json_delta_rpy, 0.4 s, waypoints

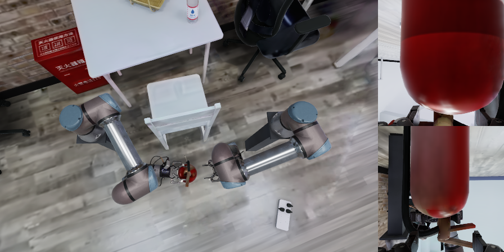R -236 -96 429, -11 99 -1, -99 -11 0, 74. L -241 11 429, -10 -99 -5, 100 -10 0, 76. Camera -316 -6 1769, 28 0 -96, -2 -100 -1

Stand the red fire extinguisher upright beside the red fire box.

{"right": {"position": {"x": -0.1, "y": -0.3, "z": 0.1}}, "left": {"position": {"x": -1.9, "y": -16.4, "z": -0.5}, "rotation": {"roll": 0.0, "pitch": -0.1, "yaw": 0.2}}}
